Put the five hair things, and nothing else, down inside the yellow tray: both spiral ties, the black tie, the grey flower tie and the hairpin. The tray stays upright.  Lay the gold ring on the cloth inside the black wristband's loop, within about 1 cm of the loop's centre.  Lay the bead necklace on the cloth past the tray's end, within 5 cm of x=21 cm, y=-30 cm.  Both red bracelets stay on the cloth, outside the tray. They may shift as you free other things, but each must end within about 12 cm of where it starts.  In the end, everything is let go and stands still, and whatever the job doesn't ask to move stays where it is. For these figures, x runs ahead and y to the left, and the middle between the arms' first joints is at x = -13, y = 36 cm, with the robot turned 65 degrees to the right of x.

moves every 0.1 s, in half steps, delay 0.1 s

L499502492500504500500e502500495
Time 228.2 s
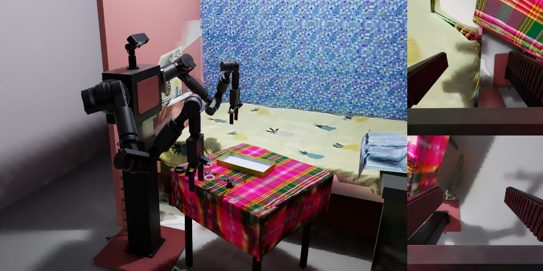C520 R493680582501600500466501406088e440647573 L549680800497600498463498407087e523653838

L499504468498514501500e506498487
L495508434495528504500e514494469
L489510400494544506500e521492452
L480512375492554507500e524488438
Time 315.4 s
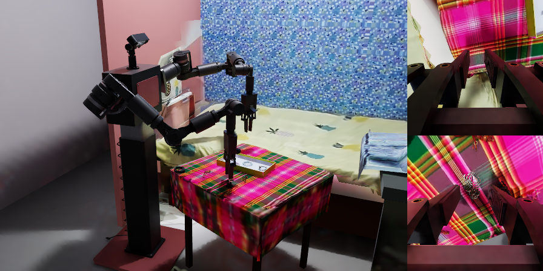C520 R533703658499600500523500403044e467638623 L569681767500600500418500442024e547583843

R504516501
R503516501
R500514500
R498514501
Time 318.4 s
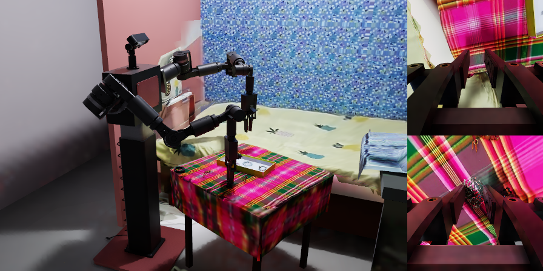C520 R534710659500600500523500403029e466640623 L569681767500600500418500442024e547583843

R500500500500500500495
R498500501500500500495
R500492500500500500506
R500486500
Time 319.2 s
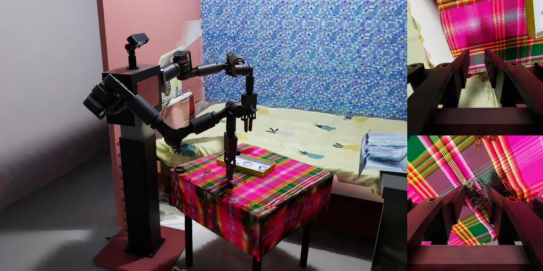C520 R533704659499600500524500403028e467637624 L569681767500600500418500442024e547583843

R520434533
R525434544
R515460531
R506486511
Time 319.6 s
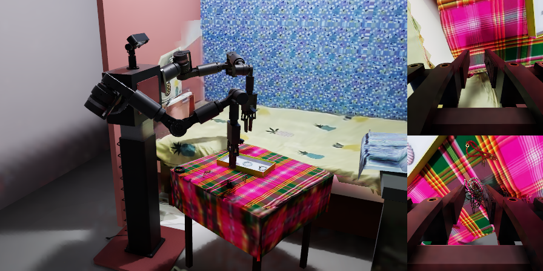C520 R537691665499600500524500403028e472629629 L569681767500600500418500442024e547583843

hold
hold
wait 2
R507502508e502494506
R528508530502498495500e506484517
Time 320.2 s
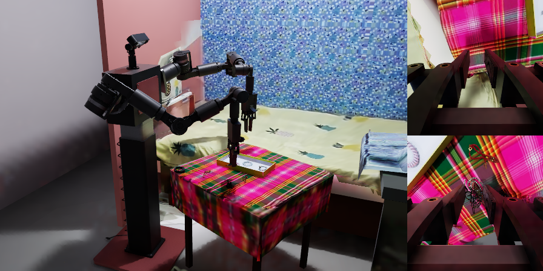C520 R538691666499600500523500403028e473627630 L569681767500600500418500442024e547583843

R553514559505494490500e509472531
R568520577505492485500e509462543
R573522584507492483500e508456546
R572520582505492483500e507454549
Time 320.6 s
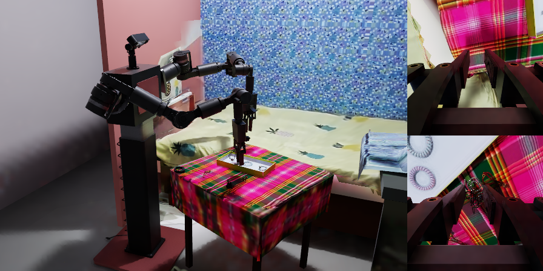C520 R548693675506600503526501403028e474622635 L569681767500600500418500442024e547583843

R563516569503494484500e504456545
R547512553502496487500e502468533
R529506532501496491500e500482517
R509502514e499496504
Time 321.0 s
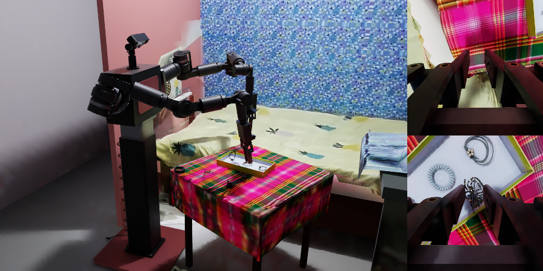C520 R561697690517598506531501405028e475613645 L569681767500600500418500442024e547583843

hold
hold
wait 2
R502508499
R503516501501500497500
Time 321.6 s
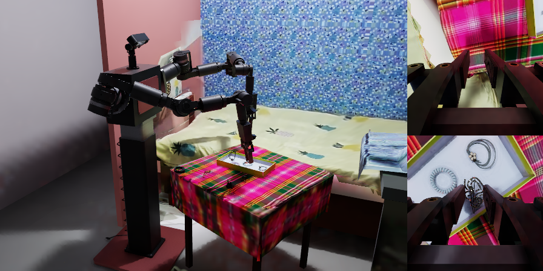C520 R562698691519598506532500405028e475612646 L569681767500600500418500442024e547583843

R502516499e497518491
R501516497
R500514500
R498514501
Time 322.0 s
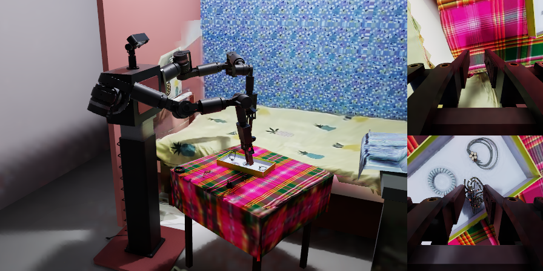C520 R563700692520598507532500405028e475614646 L569681767500600500418500442024e547583843

R500512500
R500512500
R500512500
R500510500
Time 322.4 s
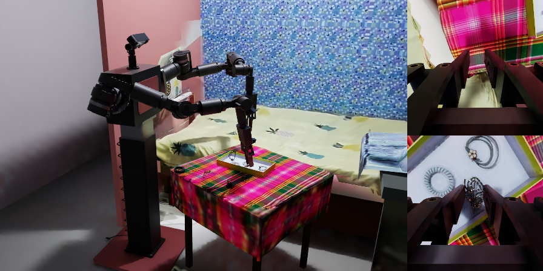C520 R563703692520598507532500405028e474615646 L569681767500600500418500442024e547583843

R499508498
R500506500
R500506500
R500506500
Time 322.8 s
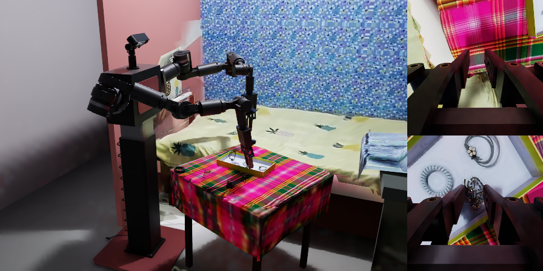C520 R563705692520598507532500405028e474615646 L569681767500600500418500442024e547583843

R500506500
R500506500
R500504500
R500504500e503496490
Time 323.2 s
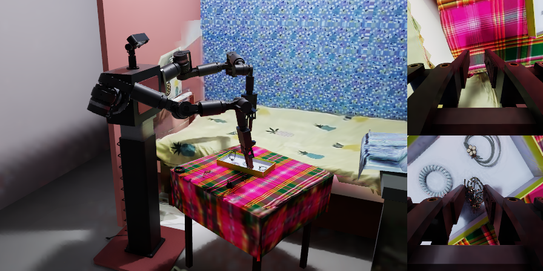C520 R563706692520598507532500405028e474615646 L569681767500600500418500442024e547583843

R500504500e503494490
R499506498
R499506498
R499504498
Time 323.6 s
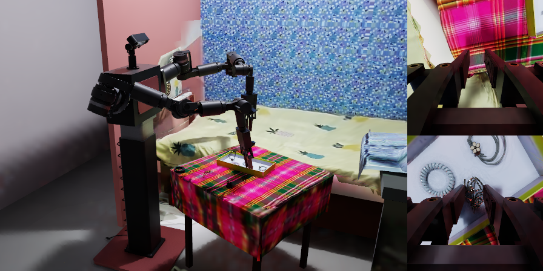C520 R562707693520598507532501405028e474614646 L569681767500600500418500442024e547583843

R500504500
R502506499
R502504499
hold
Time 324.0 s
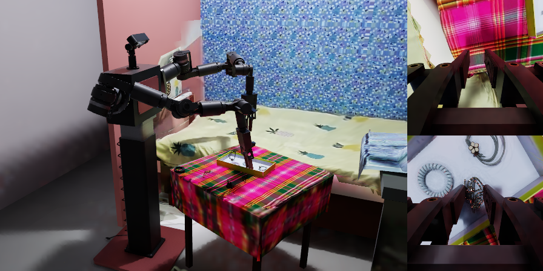C520 R563708692520598507532501405029e474614646 L569681767500600500418500442024e547583843

hold
hold
hold
R499500498500500500514
R500500500500500500513
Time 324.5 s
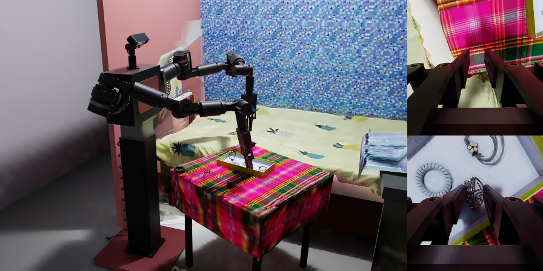C520 R563708692520598507532500405030e474614646 L569681767500600500418500442024e547583843

R500502500500500500510
hold
hold
hold
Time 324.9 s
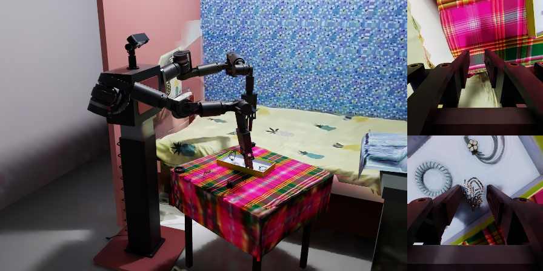C520 R563709692519598507532501405040e474614646 L569681767500600500418500442024e547583843

hold
R498490501
R500482500
R500464500
R499450498
R500448494
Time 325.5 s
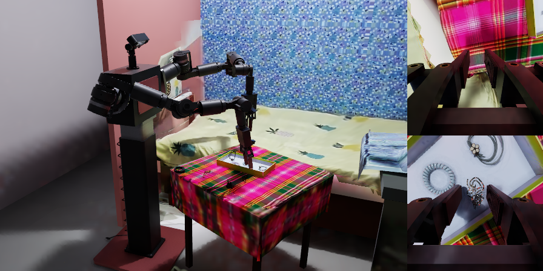C520 R562705692519598507532501405040e474614645 L569681767500600500418500442024e547583843

R498452488
R491454476
R486454467
R492476477
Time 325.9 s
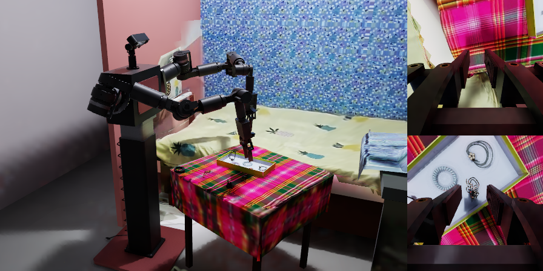C520 R561693689520598507532501405040e476615640 L569681767500600500418500442024e547583843

R499494492
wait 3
R503498497e501502496
R510496486501504497500e500508483
R520492472504508492500e500518464
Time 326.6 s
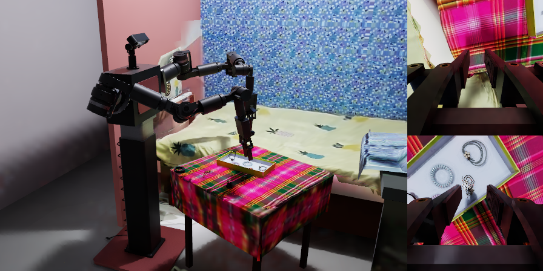C520 R560691687520598507532500405040e476616637 L569681767500600500418500442024e547583843

R528488454505510490500e497526446
R529486440506510487500e495530434
R527484428505512485500e490534421
R518486421505514485500e485534412
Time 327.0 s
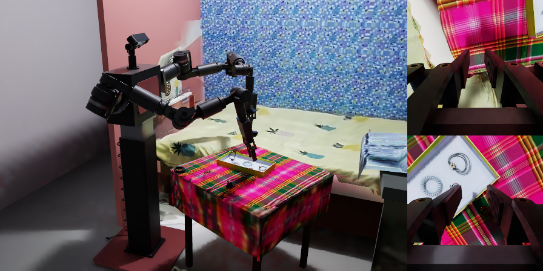C520 R566688677528595509524502403040e475621625 L569681767500600500418500442024e547583843

R509488418505512483500e478534404
R495492417503508484500e471532398
R477496419502506487500e464528396
R459500423500506487500e457524394
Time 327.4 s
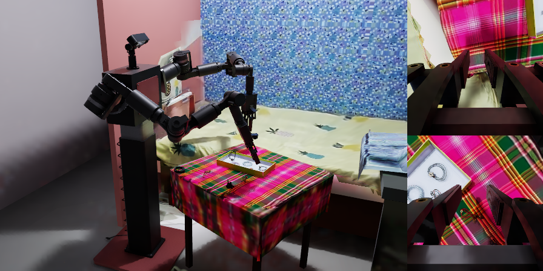C520 R566685661540591510516504401040e470628606 L569681767500600500418500442024e547583843

R441506432498502490500e452518398
R426514442498498494500e447512400
R414520450497496497500e445504407
R402524459496494499500e443500412
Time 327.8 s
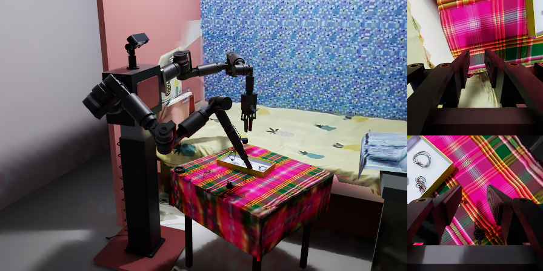C520 R554686649546588509515503401040e460631585 L569681767500600500418500442024e547583843

R399526467496494501500e445494424
R396528472496494501500e448492432
R404526477497494503500e454488444
R417522481496492506500e465488455
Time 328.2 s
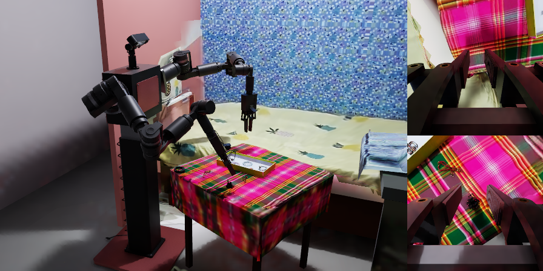C520 R533691643545589509518501402040e450631570 L569681767500600500418500442024e547583843

R440516486497494503500e475490471
R465510491e485494482
R486504497e495496493
hold
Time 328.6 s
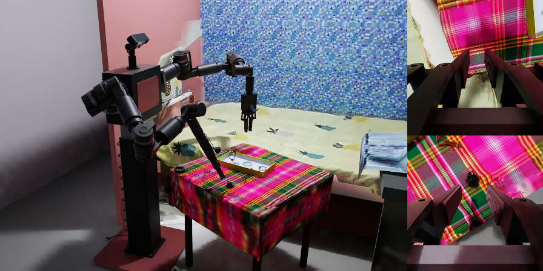C520 R523694641543590509521500402040e445629564 L569681767500600500418500442024e547583843

hold
hold
hold
R507504502498500501514
R513506506499500503514
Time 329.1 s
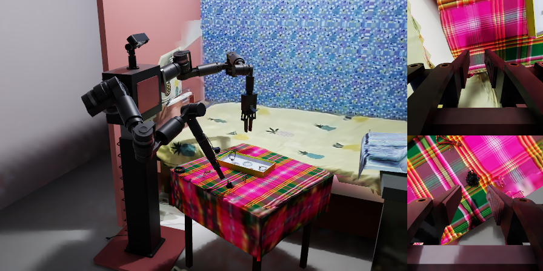C520 R522694641543590509522500402041e445629564 L569681767500600500418500442024e547583843

R517506507500500500510
R517508507
R517508507e512488504
R517506507e517484505
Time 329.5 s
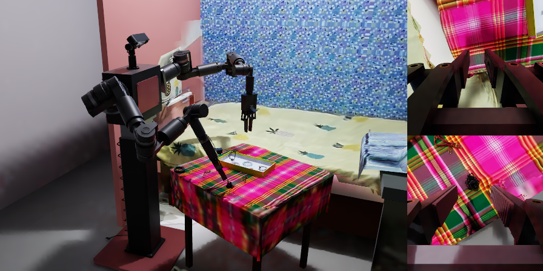C520 R525696642543590509522499402052e446630566 L569681767500600500418500442024e547583843

R517504505
R513508506
R513510506
R515512505
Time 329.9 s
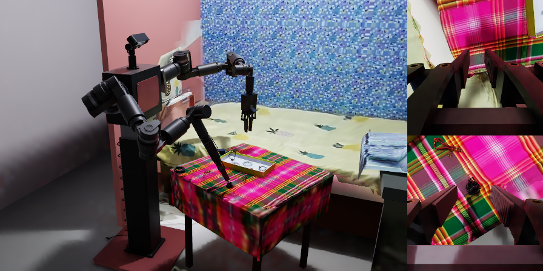C520 R528698643543590509521499402052e448628567 L569681767500600500418500442024e547583843

R515512505e511492507
R510508503e510488503
R507508502
R507514502
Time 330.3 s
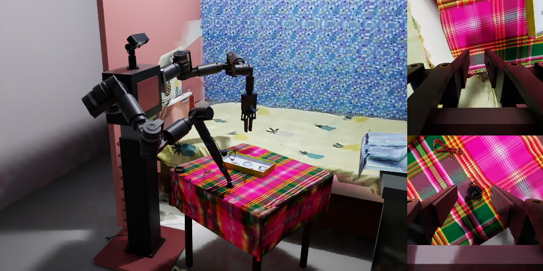C520 R531700644543590509522499402052e450628568 L569681767500600500418500442024e547583843

R505514502
R505510502
R503510501
R500512500e504490499
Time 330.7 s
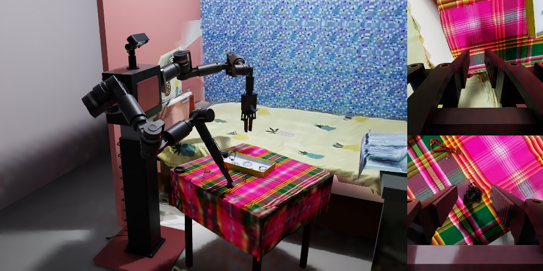C520 R532702644543590509521499402052e450629569 L569681767500600500418500442024e547583843

R500512500e503488497
R500510500
R500508500
R500508500
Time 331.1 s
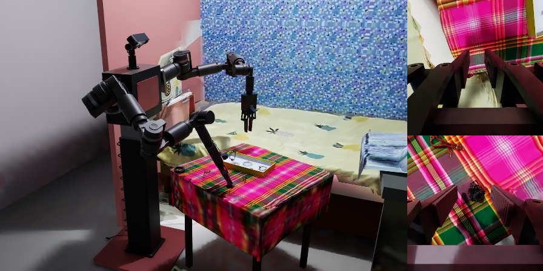C520 R532704645543590509522500402052e450628569 L569681767500600500418500442024e547583843

R500508500
R500506500
R502506499
R500506500e506490498
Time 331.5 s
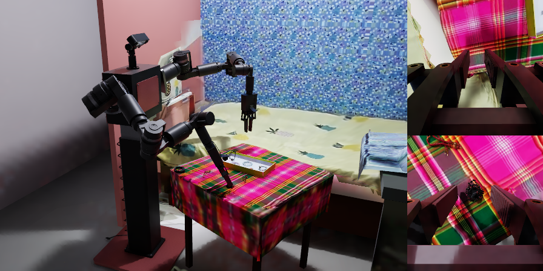C520 R532705644543590509522499402052e450628569 L569681767500600500418500442024e547583843

R500504500e506488498
R502504499
R502504499
R500504500
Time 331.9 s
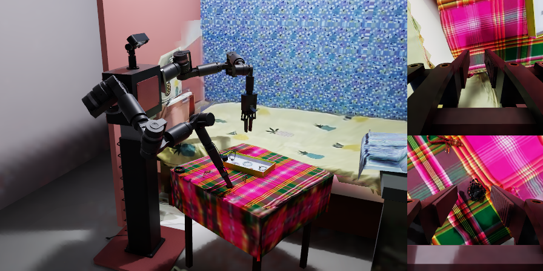C520 R532707645542590509522500402052e450628569 L569681767500600500418500442024e547583843

R500504500
R500506500
R500506500
R499506498e506488498
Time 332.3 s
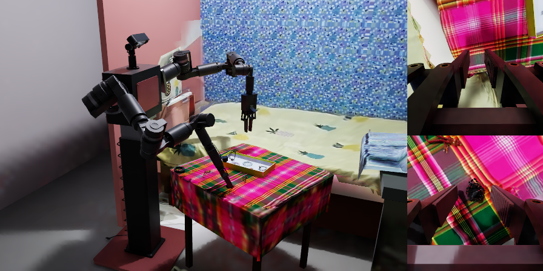C520 R532707645543590509522500402052e450628568 L569681767500600500418500442024e547583843

R501506497e506486498
R502502499
hold
hold
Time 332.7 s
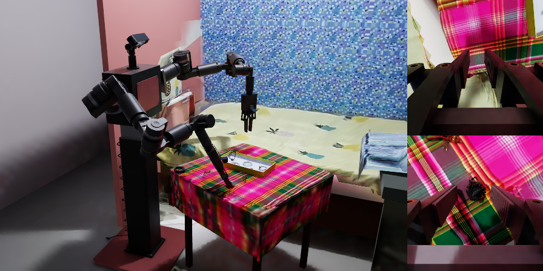C520 R532709645543590509522500402052e450627568 L569681767500600500418500442024e547583843

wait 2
R500500500501500502495
R500500500501500502495
R500500500500500500492
R500500500500500500492
R500500500500500500492
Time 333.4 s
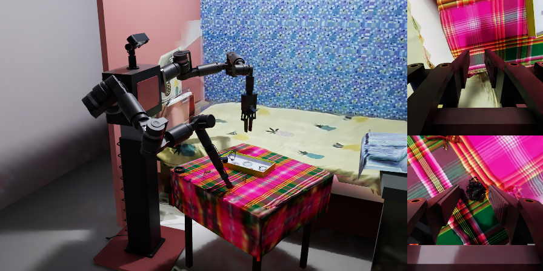C520 R532709645542590509522500402044e450626568 L569681767500600500418500442024e547583843

R500500500500500500492
R500500500500500500492
R500500500500500500492
R500500500500500500492
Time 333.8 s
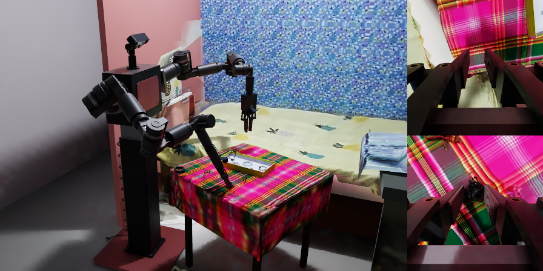C520 R532709645542590509522500402030e450626568 L569681767500600500418500442024e547583843

R500500500500500500492
R500500500500500500492
R500500500500500500492
R500500500500500500492
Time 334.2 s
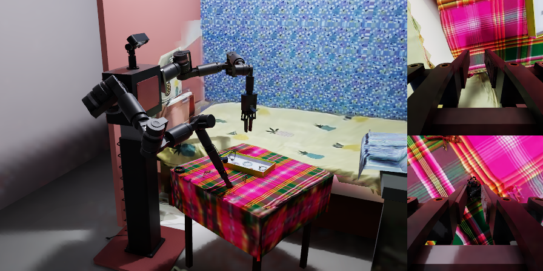C520 R532709645542590509522500402021e450626568 L569681767500600500418500442024e547583843

R500500500500500500495
R500500500500500500495
R500492500500500500506
R500486500
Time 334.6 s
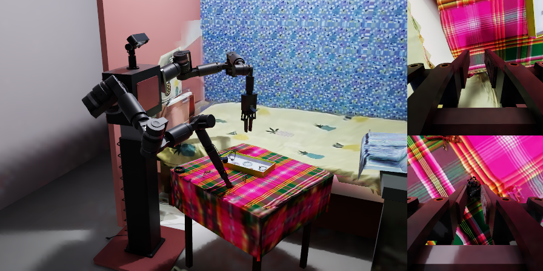C520 R532709645542590509522500402021e451626568 L569681767500600500418500442024e547583843

R500472500
R500458500
R510450503
R517446505
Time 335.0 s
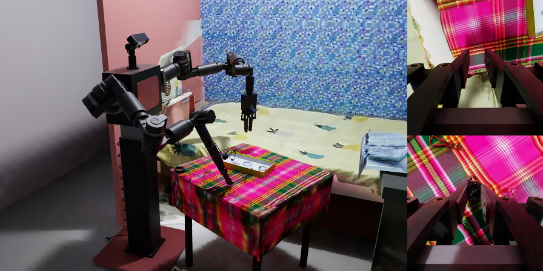C520 R531704645542590509522500402021e452624568 L569681767500600500418500442024e547583843

R531444510e528466513
R543446512e533468520
R529464509
R508488504
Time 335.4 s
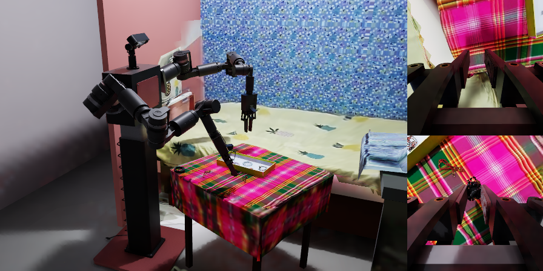C520 R538691646542590509522500402021e457618570 L569681767500600500418500442024e547583843

hold
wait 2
R510498503e504502505
R534490507501500496500e509504514
R567480514504502492500e515508524
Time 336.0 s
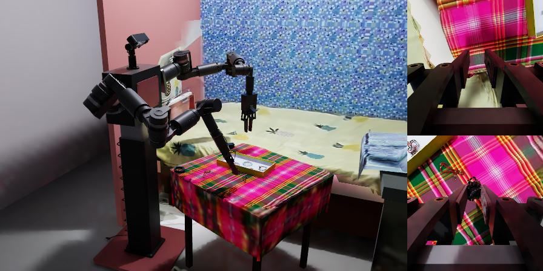C520 R539691646542590509522500402021e458617570 L569681767500600500418500442024e547583843

R599472520507504489500e524512538
R621466524508504487500e529514551
R628466524508506487500e533514561
R632468522508506487500e536512570
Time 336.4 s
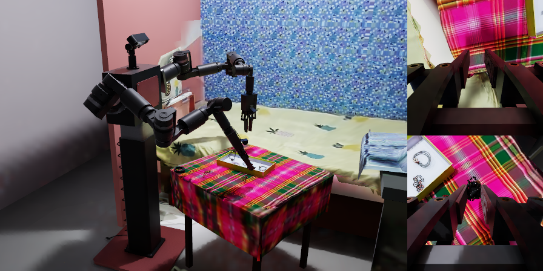C520 R561685650550586511520501402021e463620580 L569681767500600500418500442024e547583843

R626476520506504487500e534510577
R616488520505506492500e534508583
R601504521502504495500e533504590
R583520523e528500590
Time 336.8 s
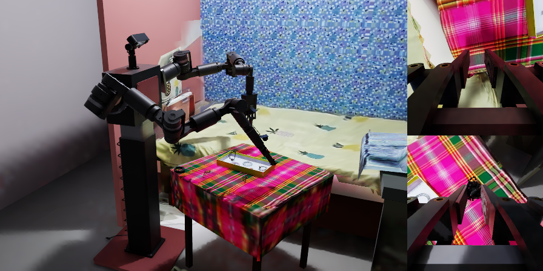C520 R587681653557581512517503402020e470622595 L569681767500600500418500442024e547583843

R562534531501502502500e525496591
R540546534499500504500e519494587
R520552537496496508500e513494578
R505552538496494508500e510492569
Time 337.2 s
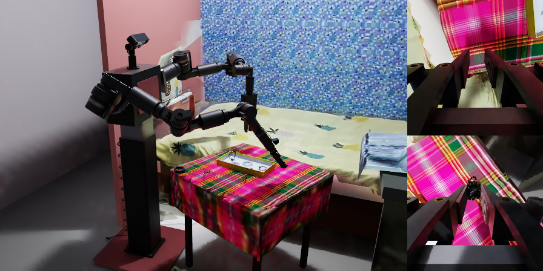C520 R599689658556582511518501402020e474621612 L569681767500600500418500442024e547583843

R497548537498496507500e505494554
R493538528498496505500e502494540
R493522517e502496523
R498508507e502498510
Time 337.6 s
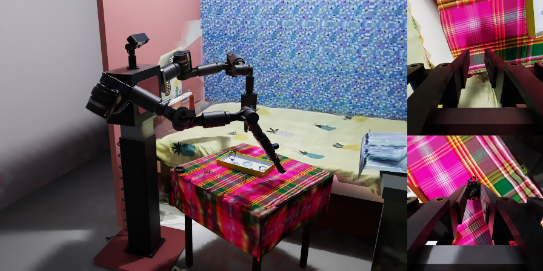C520 R598698664552585512521500402020e476620623 L569681767500600500418500442024e547583843

hold
hold
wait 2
R501508502
R501514502
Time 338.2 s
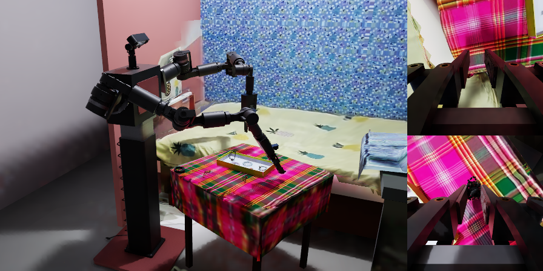C520 R598698665552585512521500402020e476620623 L569681767500600500418500442024e547583843

R500516500
R500516500
R500514500
R500512500
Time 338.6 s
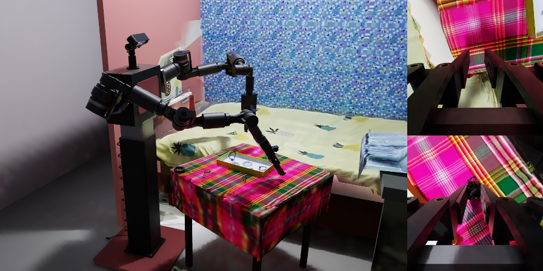C520 R599701665552585512522500402020e476621624 L569681767500600500418500442024e547583843

R500510500
R498510501
R500510500
R500508500e502494510
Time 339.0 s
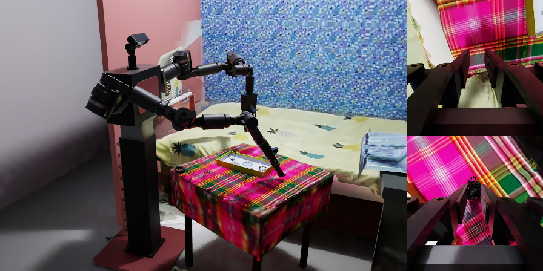C520 R599703665552585512521500402020e475621625 L569681767500600500418500442024e547583843

R500508500
R500508500
R500506500
R500504500
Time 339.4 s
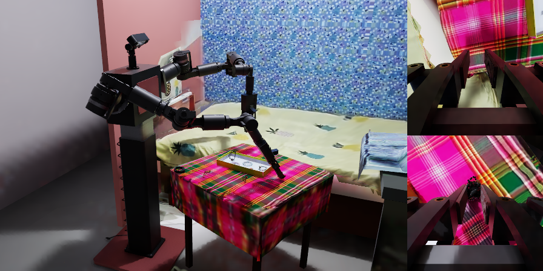C520 R599705664552585511521500402020e475621626 L569681767500600500418500442024e547583843

R500506500
R500506500
R498506501
R500504500
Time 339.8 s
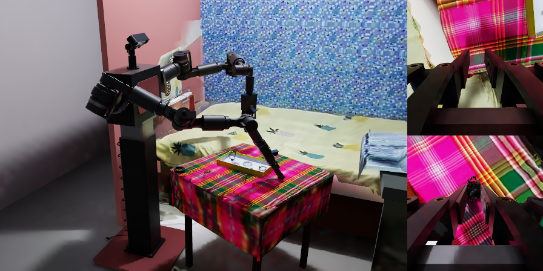C520 R599706665552585511521500402020e475621626 L569681767500600500418500442024e547583843

R500506500
R500506500
R500504500
R500504500
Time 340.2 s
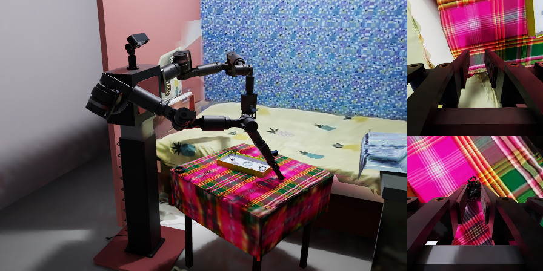C520 R599707665552585511521500402020e475621626 L569681767500600500418500442024e547583843

R500506500
R500504500
hold
hold
